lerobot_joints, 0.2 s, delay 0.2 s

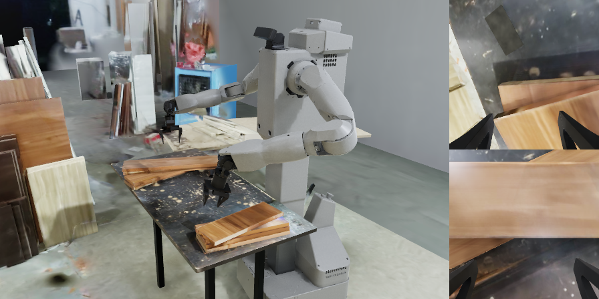R joints -3 -63 10 86 -6 -6 77, 505 -474 160, 9 52 -85, 98 -19 0, 89. L joints 46 70 -72 -107 -4 24 50, 515 308 142, 25 -18 -95, -96 12 -27, 58. Camera 965 1701 912, -32 -88 -34, -94 34 0
{"right_j1.pos": -3.4, "right_j2.pos": -62.6, "right_j3.pos": 10.1, "right_j4.pos": 85.8, "right_j5.pos": -5.7, "right_j6.pos": -6.0, "right_j7.pos": 77.4, "right_grip.pos": 99, "left_j1.pos": 46.3, "left_j2.pos": 70.1, "left_j3.pos": -72.3, "left_j4.pos": -107.5, "left_j5.pos": -3.9, "left_j6.pos": 24.3, "left_j7.pos": 50.1, "left_grip.pos": 65}

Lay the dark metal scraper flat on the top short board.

{"right_j1.pos": -3.4, "right_j2.pos": -62.6, "right_j3.pos": 10.1, "right_j4.pos": 85.8, "right_j5.pos": -5.7, "right_j6.pos": -6.0, "right_j7.pos": 77.4, "right_grip.pos": 99, "left_j1.pos": 50.3, "left_j2.pos": 58.0, "left_j3.pos": -72.9, "left_j4.pos": -100.2, "left_j5.pos": -2.9, "left_j6.pos": 44.3, "left_j7.pos": 58.8, "left_grip.pos": 69}
